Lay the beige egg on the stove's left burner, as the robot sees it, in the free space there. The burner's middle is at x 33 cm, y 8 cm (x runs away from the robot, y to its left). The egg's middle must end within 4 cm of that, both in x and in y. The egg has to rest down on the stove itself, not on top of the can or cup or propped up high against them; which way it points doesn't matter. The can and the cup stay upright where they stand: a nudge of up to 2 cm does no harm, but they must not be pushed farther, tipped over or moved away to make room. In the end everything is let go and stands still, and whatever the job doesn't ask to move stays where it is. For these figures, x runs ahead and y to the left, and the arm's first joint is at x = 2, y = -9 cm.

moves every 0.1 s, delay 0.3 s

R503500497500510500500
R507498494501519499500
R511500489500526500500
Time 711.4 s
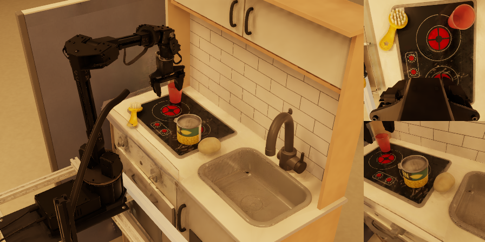C535 R486667520501600508412505453051

R516502485499530501500
R523501478499534500500
R527501474500536500500
R532506470499539501500
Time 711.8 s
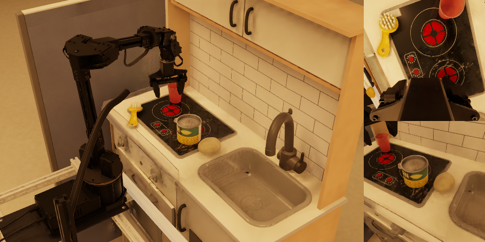C535 R488669518500600507401501485051

R534510467497541502500
R536508467498542501500
R538505467499542500500
R532510469498541501500
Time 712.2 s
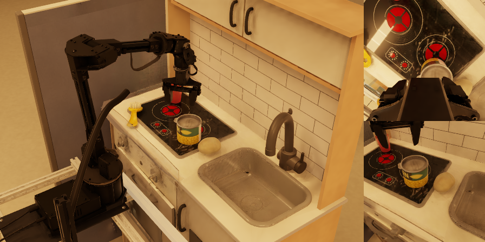C535 R498670507502600505408500539051

R526516472498539501500
R519519479498536501500
R514522482497534502500
R508520488498529502500
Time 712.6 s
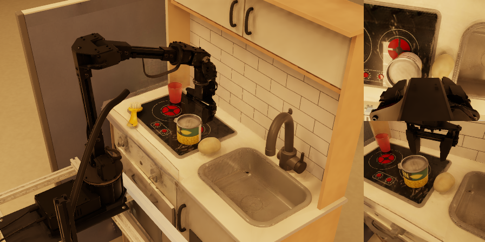C535 R507674497501600502439499579051

R505518492498525502500
R503512495498515501500
R502507497499506500500
R502503498
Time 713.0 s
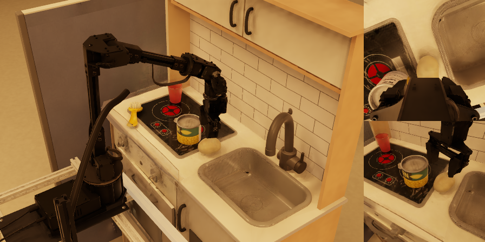C535 R512680493499600500481500598051

R502502498
R502501498
R502501498
R502502498
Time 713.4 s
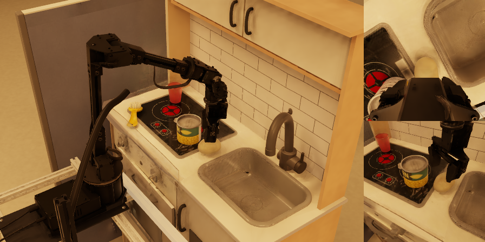C535 R512683492499600500491500600051

R503501497
R502501498
hold
hold
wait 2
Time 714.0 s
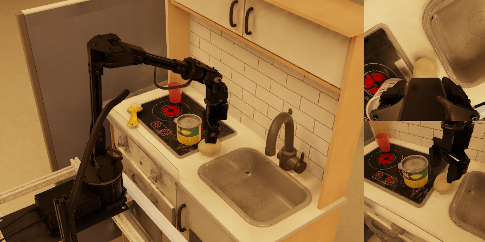C535 R512683492499600499491501600051

R500507500
R500514500501499500500
R498519500
R497520500
R497515501
R497511501
R498505501
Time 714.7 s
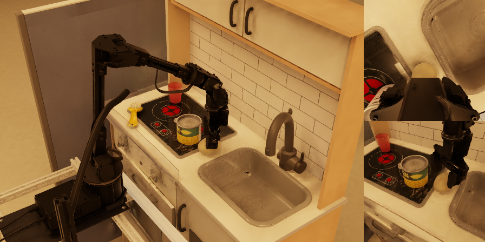C535 R513689492500600500492500600051

R498502501
R498501501
R498501501
R498501501
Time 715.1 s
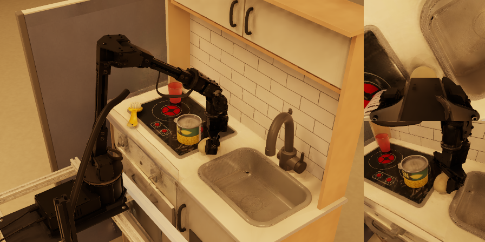C535 R513692491500600499492501600051

R498501501
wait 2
R500500500500499501460
R500500500500500500460
R500500500500500500460
R500500501500500500460
R500500500500500500460
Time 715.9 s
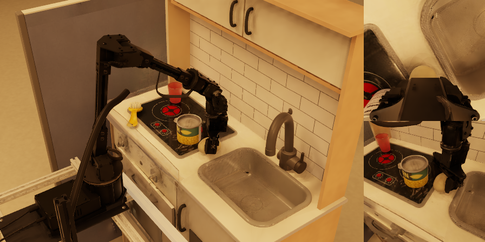C535 R513692491499600499491501600043

R502488501500499499490
R504476502501497497490
R502462503501493497490
R502451504501490497490
R494448517501488497490
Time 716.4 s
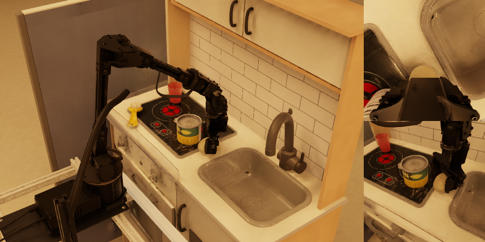C535 R512691491498600499490501600043

R486450529501487497490
R477475546500483498490
R472499557500482498490
R466510561499481499490
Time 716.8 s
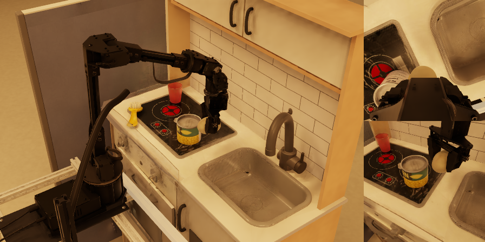C535 R510673497498600500476500597043

R464511561499481500490
R468511556500482499490
R471512551500483499490
R477514540500486499490
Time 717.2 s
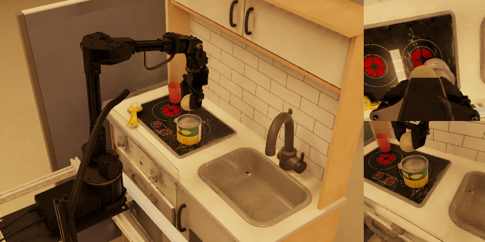C535 R498673518499600499453500588043

R482516531500487499490
R489516516499492500490
R493514506499496500490
R498508501
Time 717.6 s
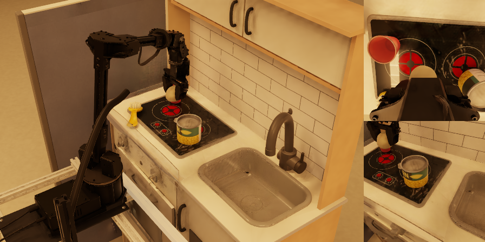C535 R489679534499600499437500578043

hold
hold
hold
hold
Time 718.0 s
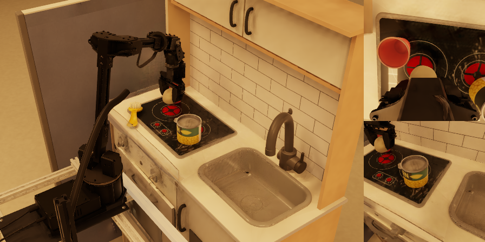C535 R488682536499600499435500576043

R500507499
R500514499500500500490
R499518498
R499519499
R499515499
R500510499
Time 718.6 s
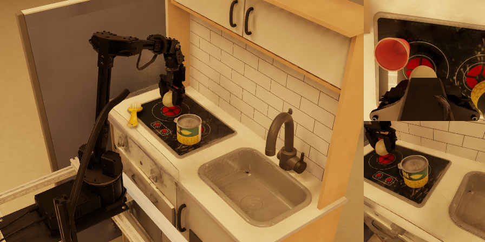C535 R488686536499600500435500576043

R500505500
hold
hold
hold
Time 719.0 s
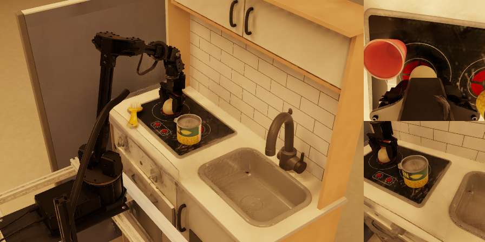C535 R488691536499600499435500576043

hold
R500500500500500500514
R500499500500500500509
R500500500500500500508
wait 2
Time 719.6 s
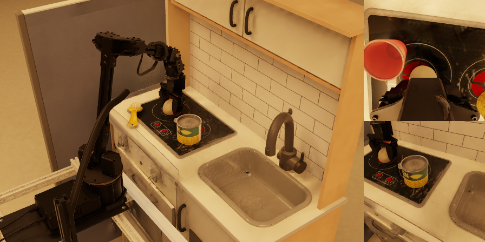C535 R488691536499600499435500576046

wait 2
R501489501501500499500
R503478503502501498500
R503468503
R503461502
R502460498
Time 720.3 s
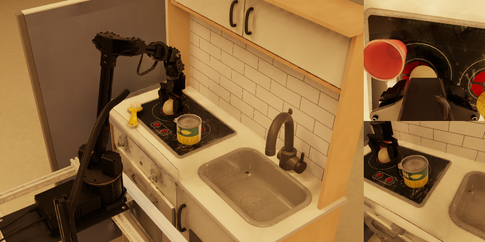C535 R488690536499600499435500576050

R500463493502502499500
R498475490500502499500
R498485489
R499493493
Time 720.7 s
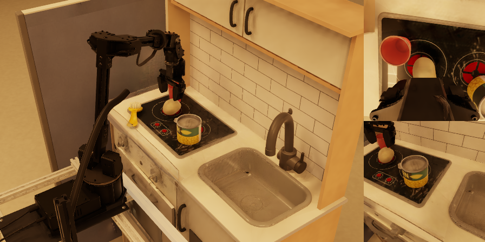C535 R487677535499600499434500575050

R500495496
R501497497
R501498497
R501498497
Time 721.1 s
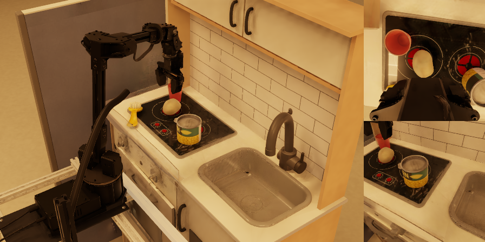C535 R487673534501600501434500575050

R501497498
R500498498
hold
hold
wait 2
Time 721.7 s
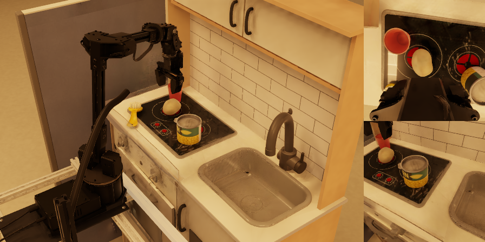C535 R487673533501600500434500575050

hold
hold
hold
hold
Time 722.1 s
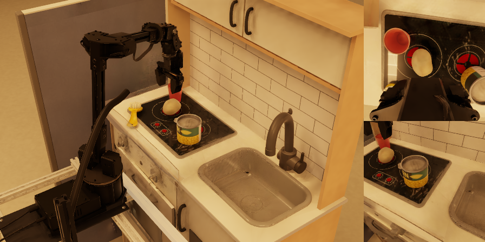C535 R487673533501600500434500575050

hold
hold
hold
hold
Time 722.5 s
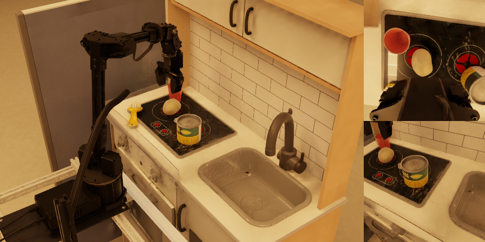C535 R487673533501600500434500575050

hold
hold
hold
hold
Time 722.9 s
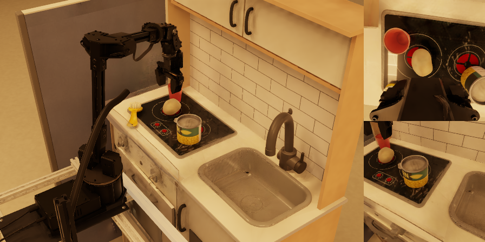C535 R487673533501600500434500575050

done
